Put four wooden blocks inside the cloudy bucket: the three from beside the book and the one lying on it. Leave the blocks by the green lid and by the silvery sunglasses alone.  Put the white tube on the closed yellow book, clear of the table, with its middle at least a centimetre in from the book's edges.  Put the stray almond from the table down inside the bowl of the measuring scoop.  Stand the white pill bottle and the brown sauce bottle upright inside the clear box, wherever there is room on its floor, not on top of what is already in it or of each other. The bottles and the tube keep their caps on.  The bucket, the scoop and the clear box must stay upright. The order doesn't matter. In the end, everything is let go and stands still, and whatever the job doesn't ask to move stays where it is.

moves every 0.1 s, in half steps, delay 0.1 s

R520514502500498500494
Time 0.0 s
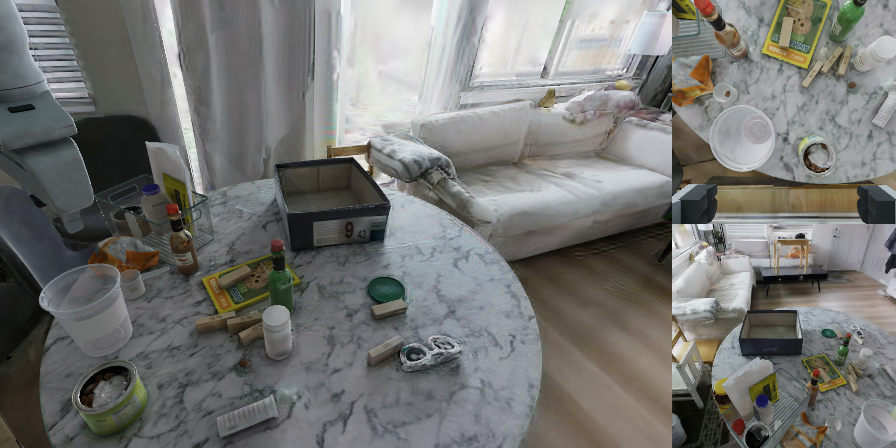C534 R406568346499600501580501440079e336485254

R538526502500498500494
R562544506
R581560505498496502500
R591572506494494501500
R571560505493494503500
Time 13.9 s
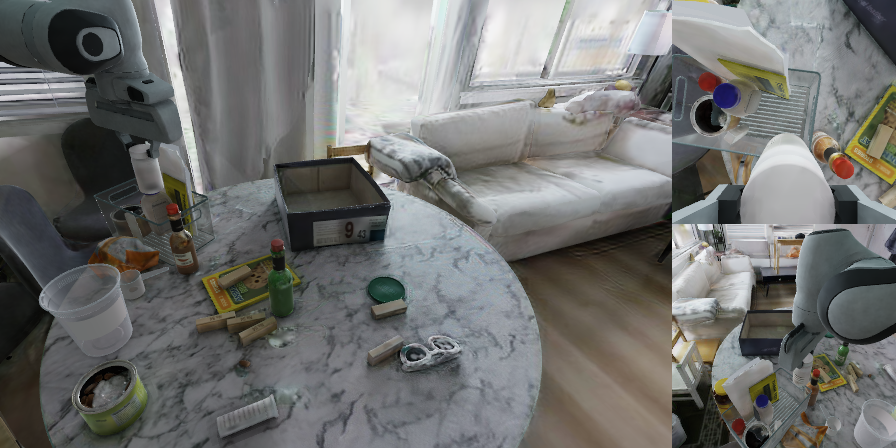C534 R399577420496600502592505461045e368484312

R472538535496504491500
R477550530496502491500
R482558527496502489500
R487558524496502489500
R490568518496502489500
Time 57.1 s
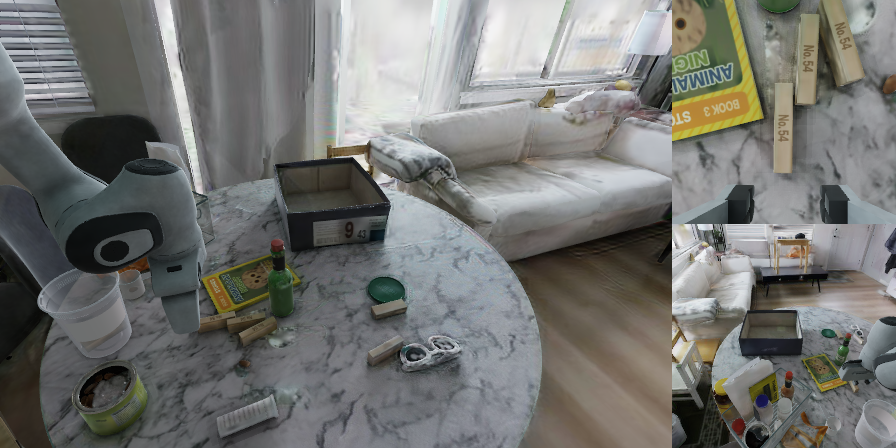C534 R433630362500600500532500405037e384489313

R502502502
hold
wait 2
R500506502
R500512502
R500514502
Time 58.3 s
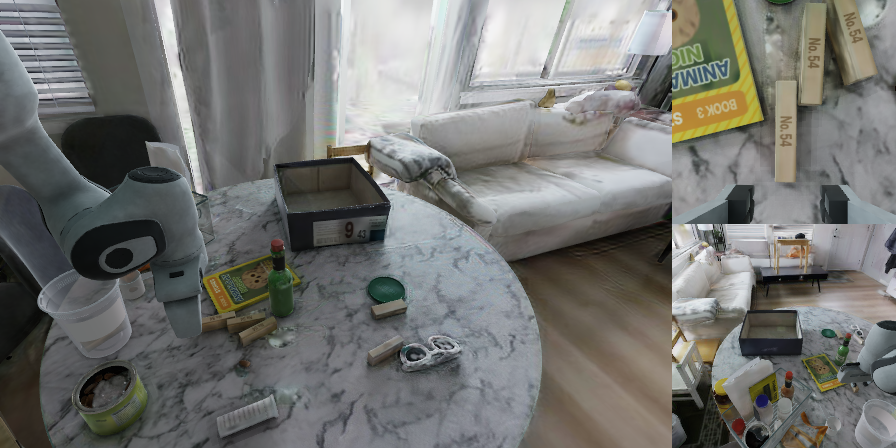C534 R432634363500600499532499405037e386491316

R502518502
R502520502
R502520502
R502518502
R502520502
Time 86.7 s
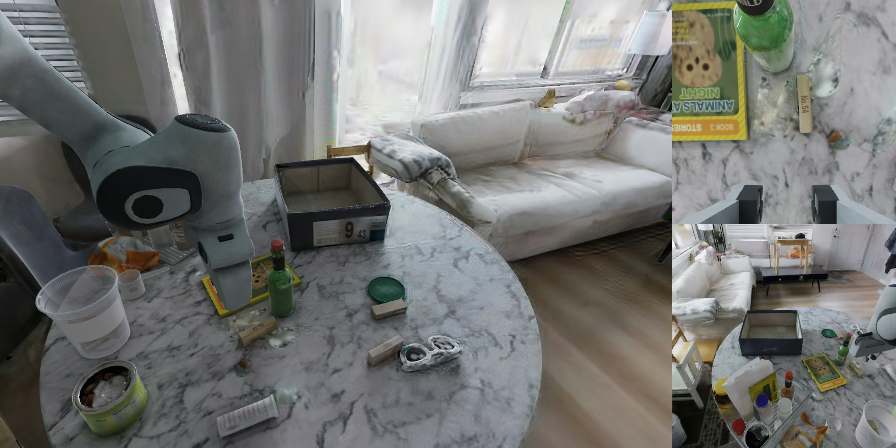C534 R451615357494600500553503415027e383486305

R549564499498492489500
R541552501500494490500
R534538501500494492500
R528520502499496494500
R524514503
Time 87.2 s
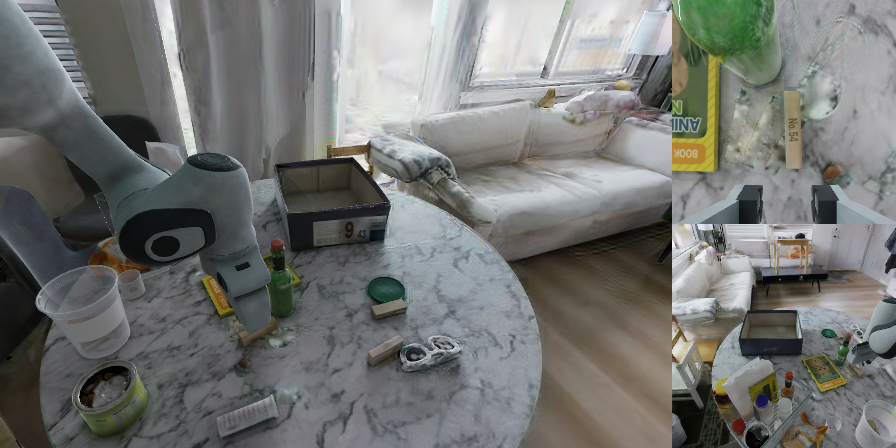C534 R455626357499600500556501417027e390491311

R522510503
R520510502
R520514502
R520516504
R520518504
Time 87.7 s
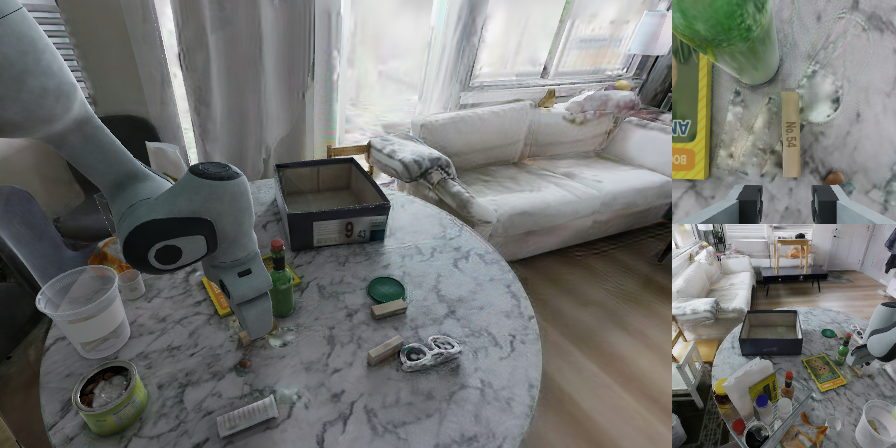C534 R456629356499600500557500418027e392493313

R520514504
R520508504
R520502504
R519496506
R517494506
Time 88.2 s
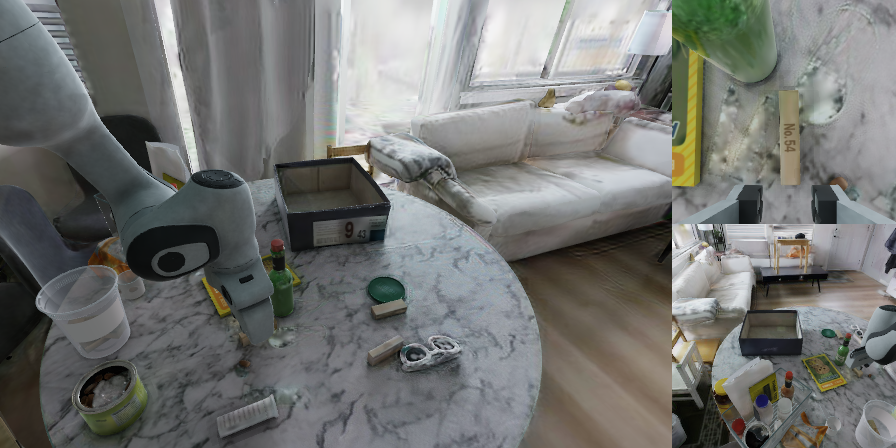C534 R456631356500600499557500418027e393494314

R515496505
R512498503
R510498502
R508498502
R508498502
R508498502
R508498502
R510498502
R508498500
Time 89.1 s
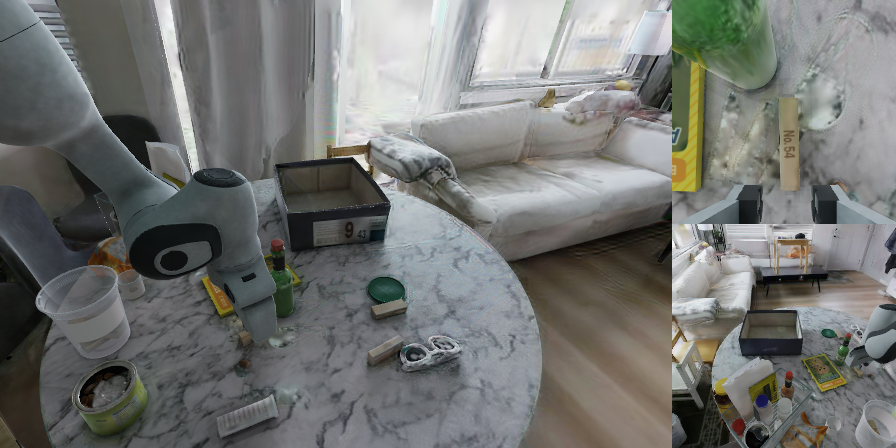C534 R457631357500600500557500418027e394494314

R506500499
R504500499
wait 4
R502506498500498502507
R502512498500498502507
R500514498500498502505
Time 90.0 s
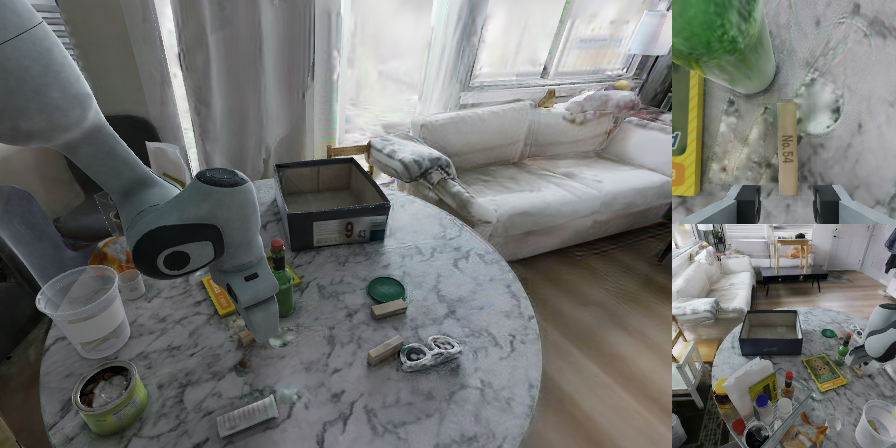C534 R458631357500600500557500418031e394495314

R500518500
R502520500500498500500
R502518502
R503518503500496498500
R503518503
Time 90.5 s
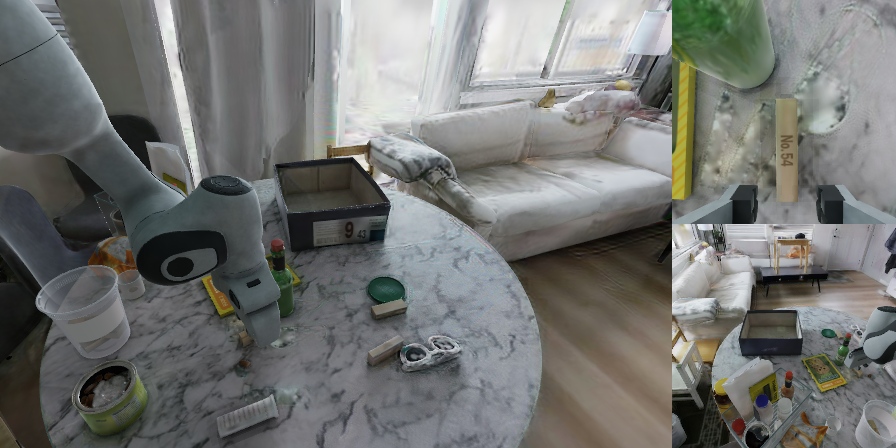C534 R458634357499600500558500418033e396496315

R503516503
R503518503
R504518501
R504518501
R502518500
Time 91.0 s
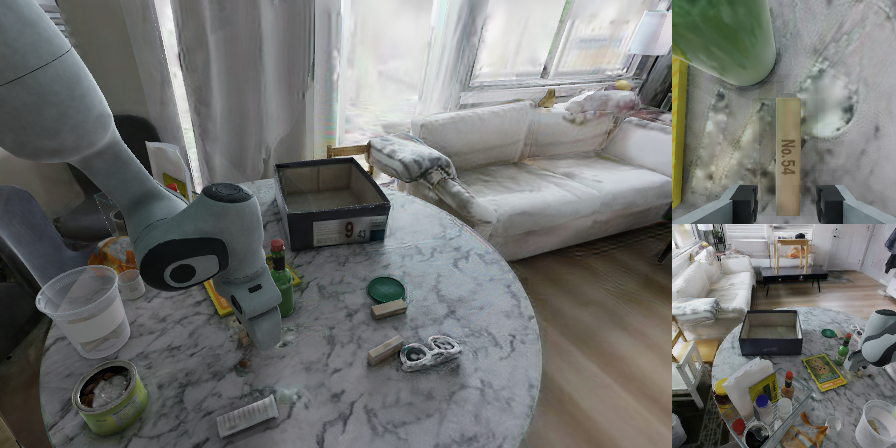C534 R458637357499600499559500419033e398498317

R502518502
R502516502
R503518503
R503518503
R503516503
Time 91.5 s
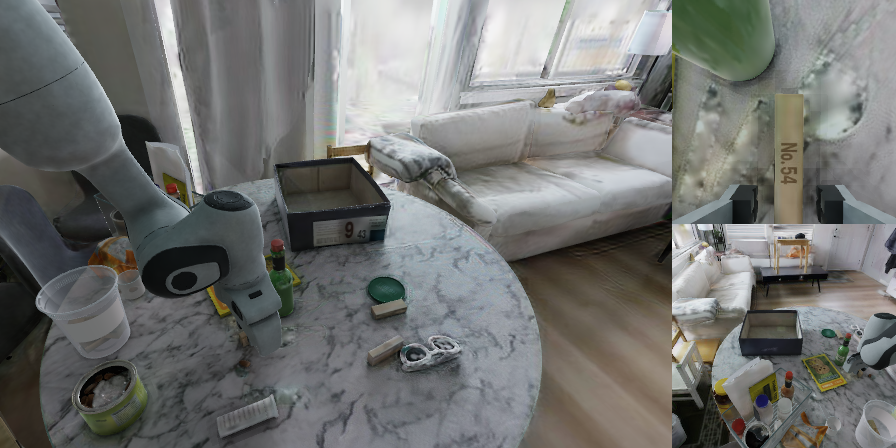C534 R458641357499600499559500419033e399500318

R503512503
R503506503
R503502503
R503498503
hold
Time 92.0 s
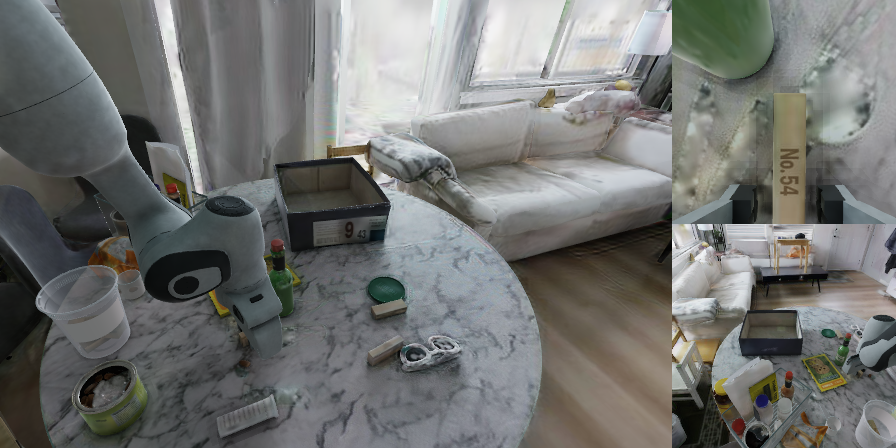C534 R458643357499600499559500419033e401501319

hold
hold
hold
R500500500502500498495
R498500500500500500495
R498500498500500500494
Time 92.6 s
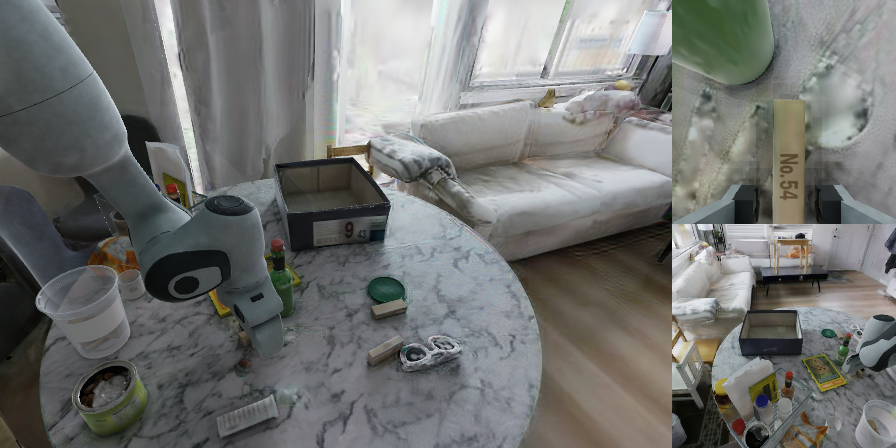C534 R459642357500600500559500419027e401501319

R497500497500502500494
R497500497500502500494
R497500497500502500494
R497502497500502500495
R497502497500502500495
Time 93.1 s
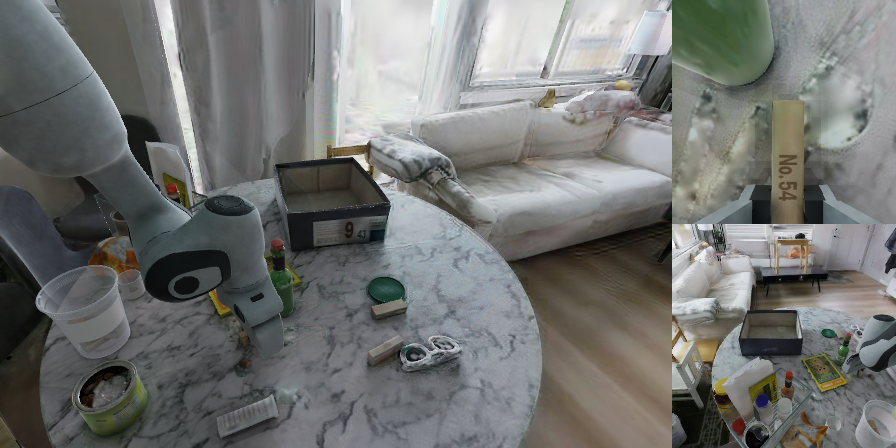C534 R459642357500600500559500420015e401501319

R497500497500502500495
R497500497500502500495
R497476497500502500507
R497452497
R490408498
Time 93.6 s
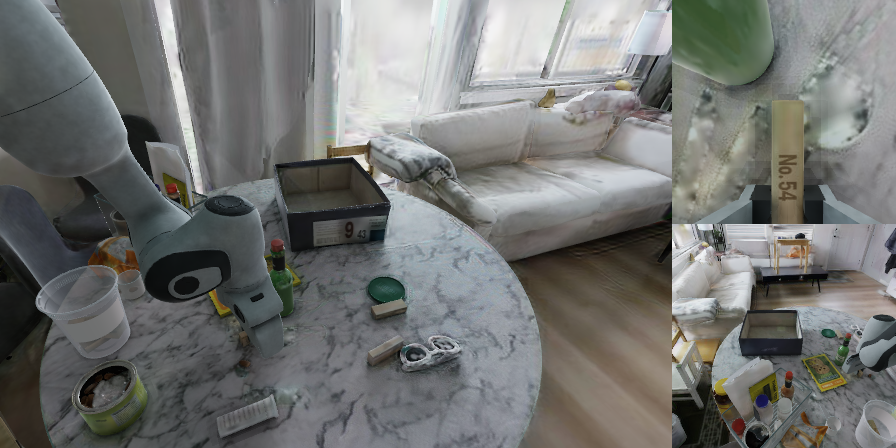C534 R459642357500600500559500420015e399500317

R482364496499502504500
R463332492
R460362487
R442360483
R417372478494502501500
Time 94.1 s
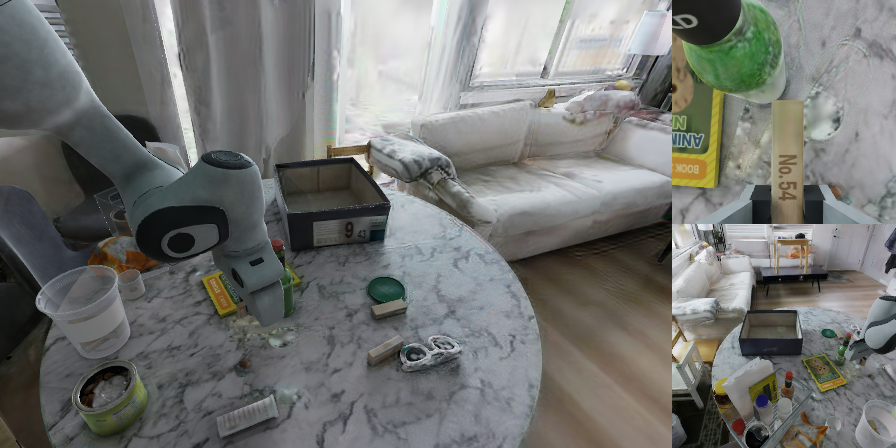C534 R458621360499600502560502420015e389490309

R397372475491502502500
R384388477493502503500
R381406474494502501500
R383426472
R408452472
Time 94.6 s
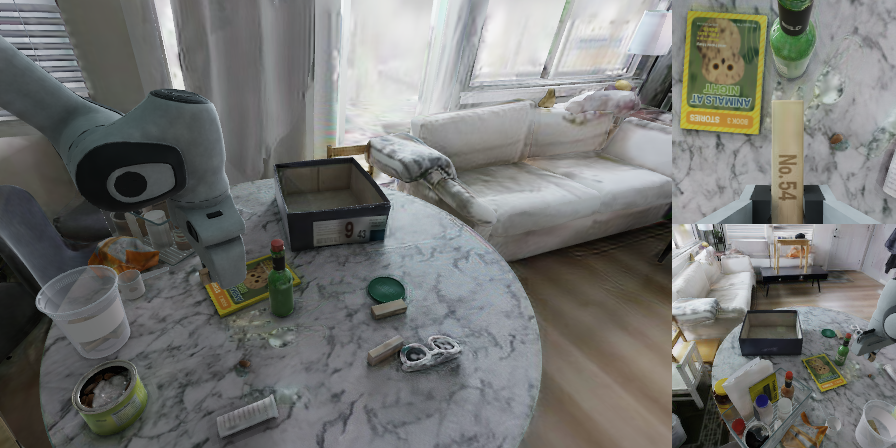C534 R444604360497600500560502420015e376482299

R406466473
R403476475496504501500
R391478476496504501500
R406480479
R402480478
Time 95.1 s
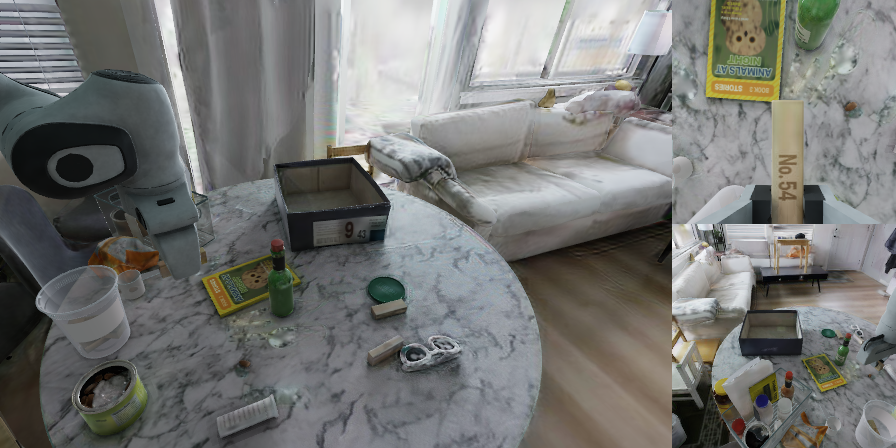C534 R428599358496600499560501420015e365479290

R398482478
R389486475496504501500
R405488477
R403488477
R398488478
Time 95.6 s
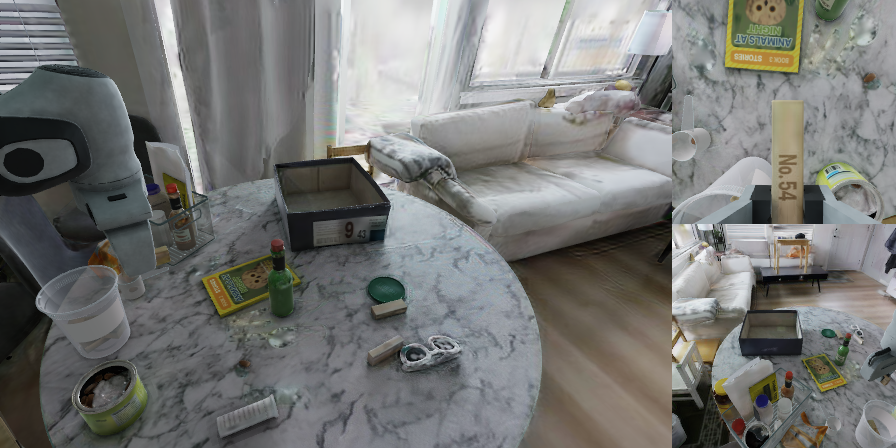C534 R413599358496600497561500421015e358478283

R388488477
R404488479
R403494477500504502500
R401500476500506502500
R403504475497506503500
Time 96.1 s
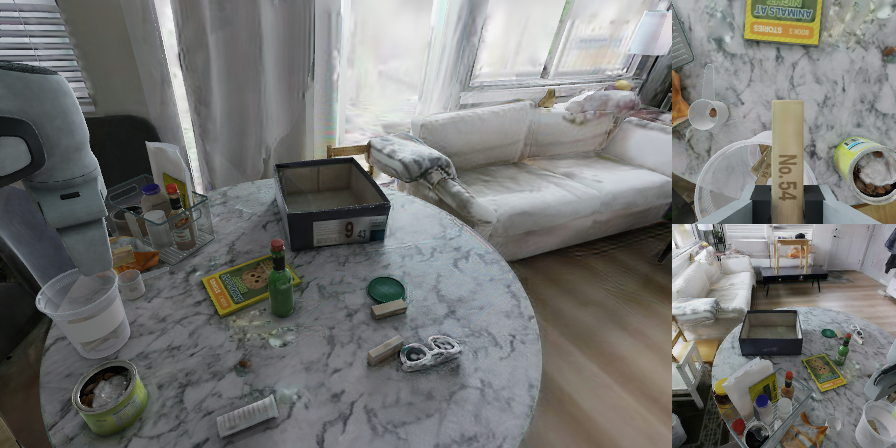C534 R400599358496600497561500421015e353478278

R417526478498506502500
R431546477
R455566480
R471576483
R480578487497506503500
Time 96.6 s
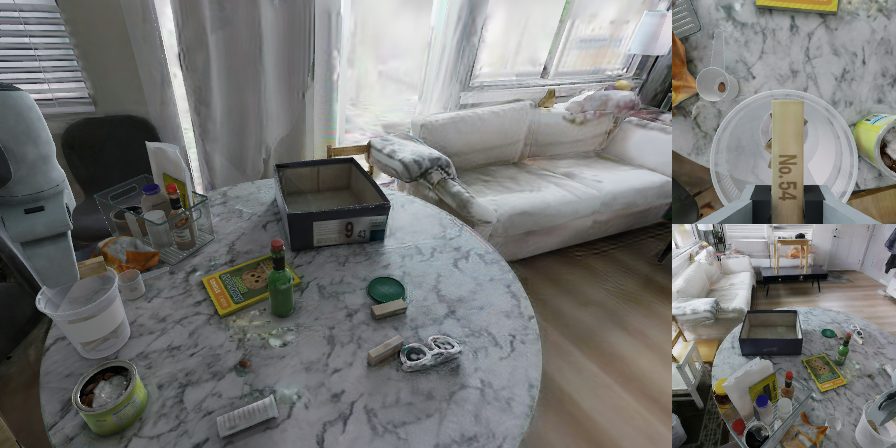C534 R389604356496600497561500421015e351478277

R485572493497506503500
R486562497497506503500
R486552497497504503500
R486542497497504503500
R486534497
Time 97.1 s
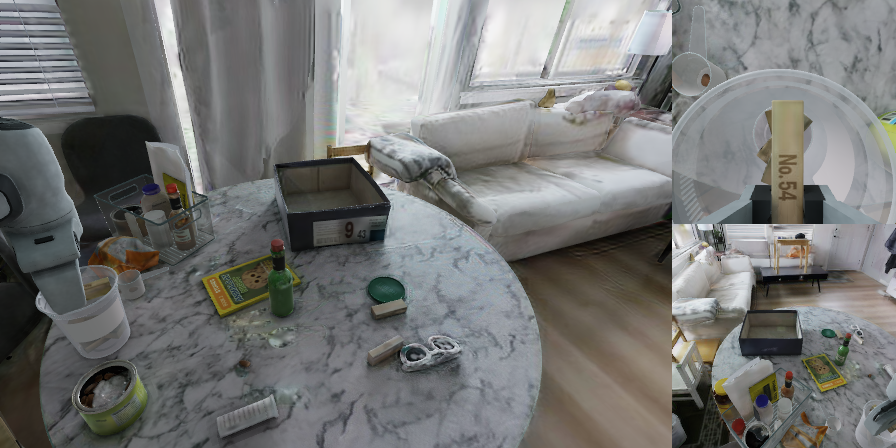C534 R388615355495600497560500420015e357478287

R488528497
R488526499
R488526499
R488526499
R488520499
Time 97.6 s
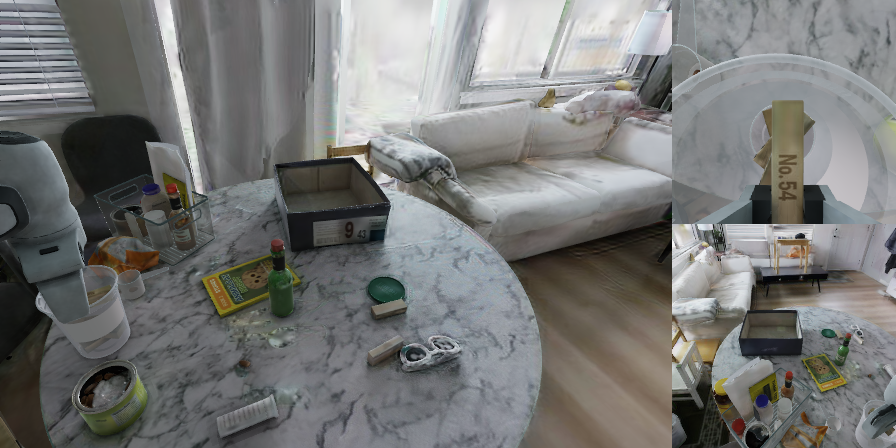C534 R388619355495600496560500420015e359478292

R488516499
R488510499
R490506500
R489506502
R489506502
R489506502
R489506502
R490506500
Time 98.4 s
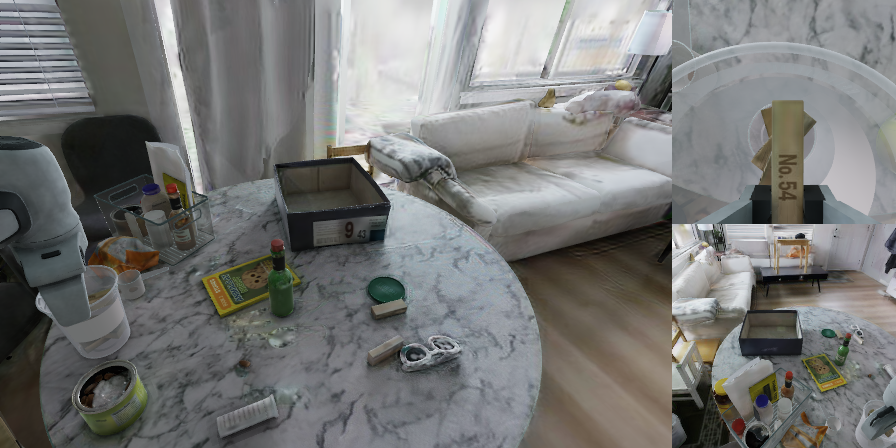C534 R388620355495600496560500420015e361479294

R490506500
R494504501
R496504499
R496502499
R496502499
R496502499
R496502499
R496502499
R498502500
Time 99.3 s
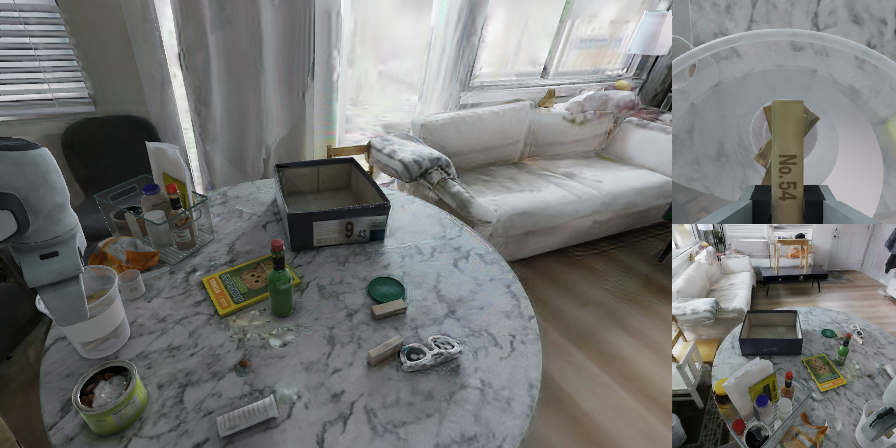C534 R387621355494600496560500420015e361479294

hold
hold
hold
R500502500500502500514
R500502500500502500514
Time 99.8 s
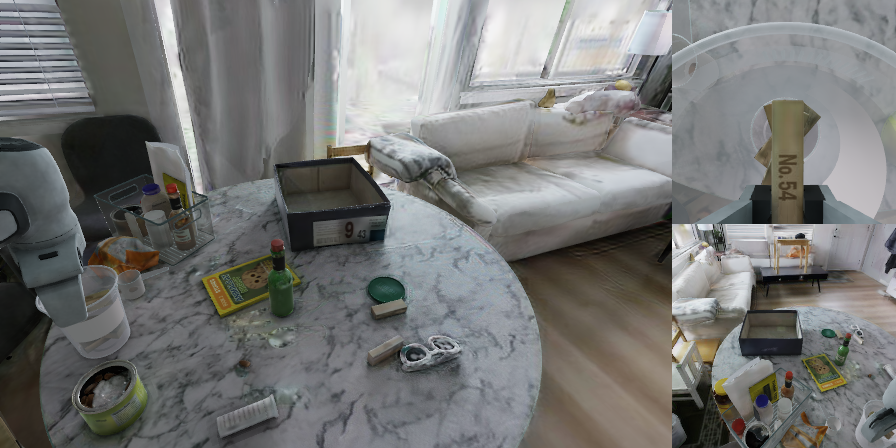C534 R386621355494600496559500420016e361479294

R500502500500500500510
hold
hold
hold
hold
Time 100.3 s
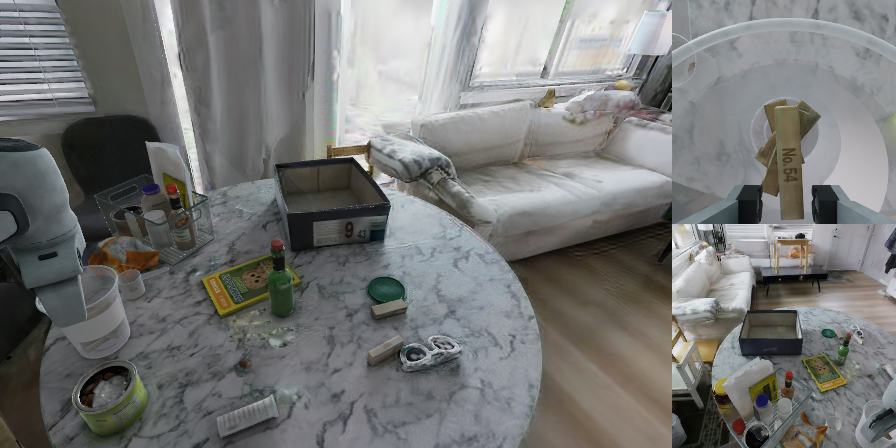C534 R386621355494600496559500419027e360479294

hold
R502476498
R502454498
R502424498
R501396496500502498500
R515392487
R530398474503504497500
R557426457503506495500
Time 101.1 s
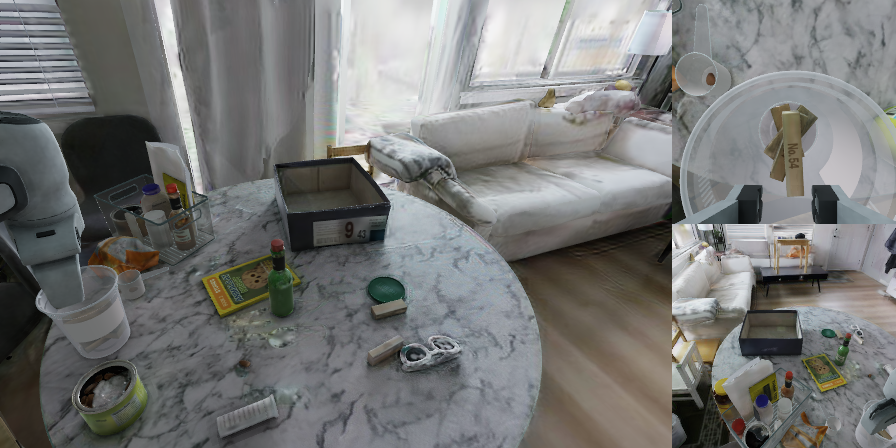C534 R388610356493600496558501418027e356478285

R578450445501506494500
R589470438499504494500
R593484432499502496500
R592488434497502495500
R592488436497502495500
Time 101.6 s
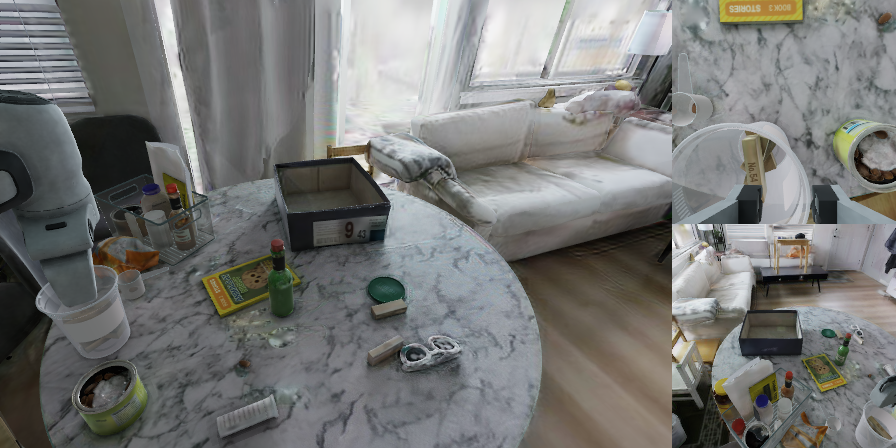C534 R401605350494600498552502415027e353478277

R568488453
R569490458
R575492457497498495500
R586494451497500495500
R573498459
